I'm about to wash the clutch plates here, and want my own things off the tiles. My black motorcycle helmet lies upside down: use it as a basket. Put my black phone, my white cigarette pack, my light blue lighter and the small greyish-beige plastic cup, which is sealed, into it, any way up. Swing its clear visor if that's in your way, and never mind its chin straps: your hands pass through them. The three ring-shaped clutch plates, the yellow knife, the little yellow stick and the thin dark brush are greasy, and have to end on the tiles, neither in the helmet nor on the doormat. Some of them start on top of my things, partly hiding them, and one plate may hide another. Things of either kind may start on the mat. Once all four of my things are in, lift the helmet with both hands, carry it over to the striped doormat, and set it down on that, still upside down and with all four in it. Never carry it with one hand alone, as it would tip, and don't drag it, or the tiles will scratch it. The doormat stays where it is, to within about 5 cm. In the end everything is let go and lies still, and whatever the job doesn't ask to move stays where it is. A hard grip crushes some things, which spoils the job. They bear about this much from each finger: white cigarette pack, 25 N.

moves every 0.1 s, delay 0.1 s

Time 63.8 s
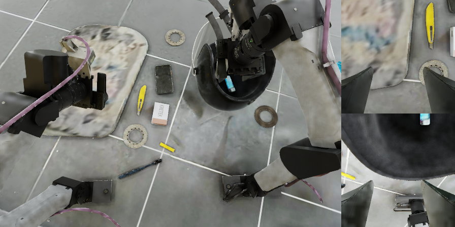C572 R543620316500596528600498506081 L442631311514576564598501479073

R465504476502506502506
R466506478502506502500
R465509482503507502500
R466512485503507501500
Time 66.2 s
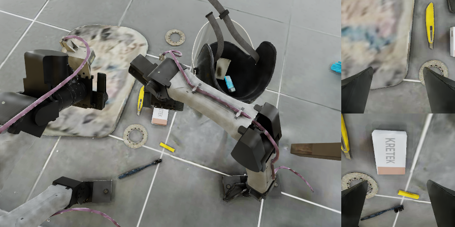C572 R494659306504597523599499486087 L442631311514576564598501479073

R491503499
R490502500503500502500
R490503499
R491506498501500500500
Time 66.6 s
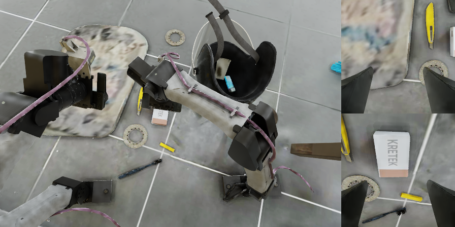C572 R492660307503597524599501485087 L442631311514576564598501479073

R492507497
R493505497
R493500497
R494496497
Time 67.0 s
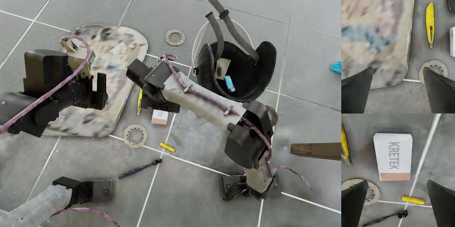C572 R492663307505597523599499485087 L442631311514576564598501479073

R494496497
R494496497
R494496497
R495496498
R497496500
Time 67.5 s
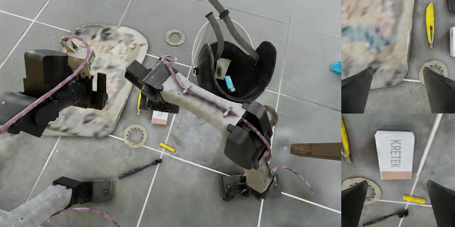C572 R490663306504597523599499485087 L442631311514576564598501479073

R499496502
R499496502
R499496501
R499496501
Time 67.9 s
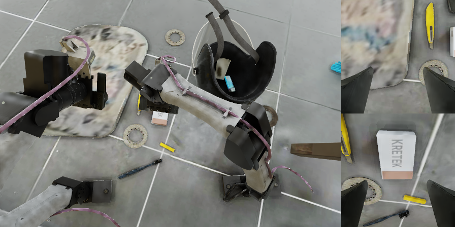C572 R490663306504597524599499485087 L442631311514576564598501479073

R500497501
R499497500
R499497500
R500497500
R500498500
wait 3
R500505500
R500511500
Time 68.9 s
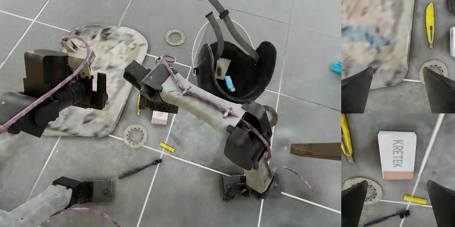C572 R489663307503597525599501485087 L442631311514576564598501479073

R502522499
R507531496
R509532495497500497500
R509526495497500497500
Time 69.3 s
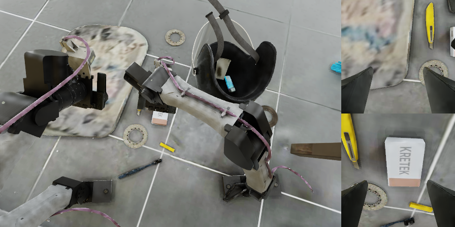C572 R488668308500596527599504485087 L442631311514576564598501479073

R509524495497500497500
R509524496497500497500
R510524496497500496500
R510523496496500496500
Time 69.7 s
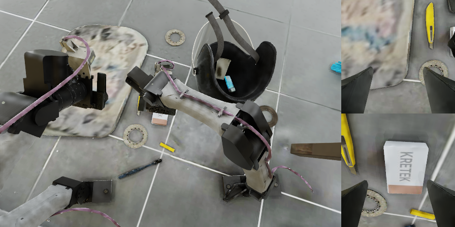C572 R488671308499596528599505485087 L442631311514576564598501479073

R510524496496500496500
R510524496496500495500
R511526495496500495500
R511528496496500495500
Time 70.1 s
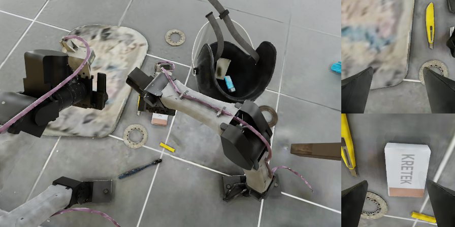C572 R487672309498596529599506485087 L442631311514576564598501479073

R513527495495500494500
R513525494495500494500
R513524494495500494500
R513524494495500494500
R512524495495500494500
R512524495495500494500
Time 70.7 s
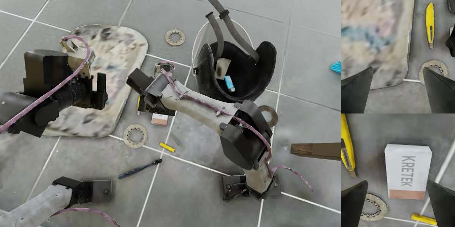C572 R487674308499596529599506485087 L442631311514576564598501479073

R510521495496500495500
R507513496497500497500
R503505499
hold
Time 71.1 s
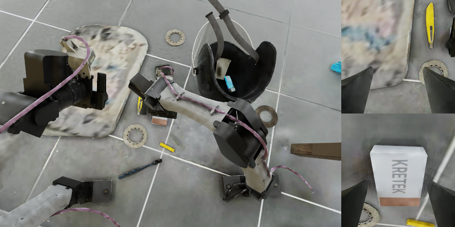C572 R490679307503597525599501485087 L442631311514576564598501479073

hold
R500500501500500500495
R500500501500500500495
R500500501500500500490
R500500501500500500490
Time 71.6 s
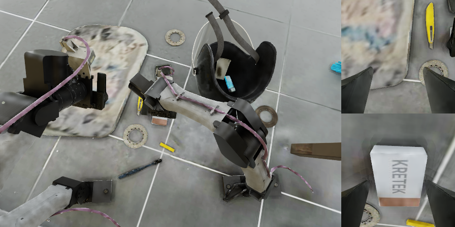C572 R490679307503597525599501486079 L442631311514576564598501479073

R500500501500500500490
R500499501500500500490
R500499500500500500490
R499499500500500500490
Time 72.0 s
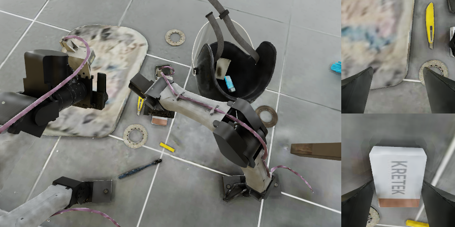C572 R490679307503597525599501486063 L442631311514576564598501479073

R499499500500500500490
R499499500500500500490
R499499500500500500490
R499499500500500500491
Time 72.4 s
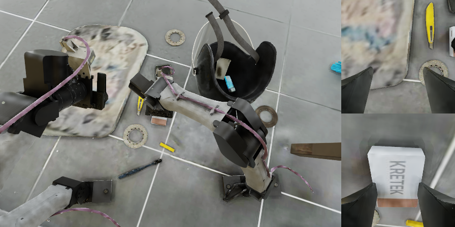C572 R490679307503597525599501486055 L442631311514576564598501479073

R499499500500500500495
R499499501500500500495
R499499501500500501495
R499499501500500501505
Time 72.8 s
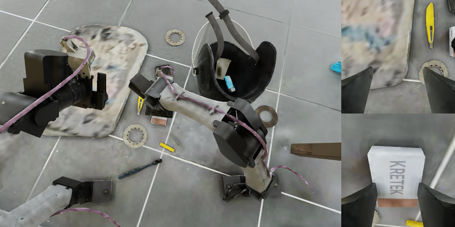C572 R490679307503597525599500486055 L442631311514576564598501479073

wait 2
R499492500
R499484500
R502464500
R506448499502499502500
R513434498505498503500
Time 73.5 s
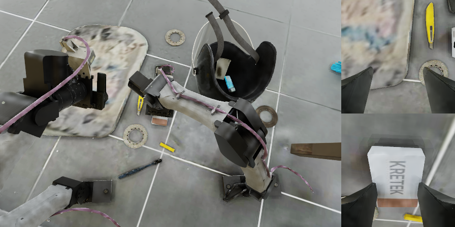C572 R492675305507597522599496486055 L442631311514576564598501479073

R517421498508497506500
R522415497509496507500
R528418497509496506500
R533424495509496504500
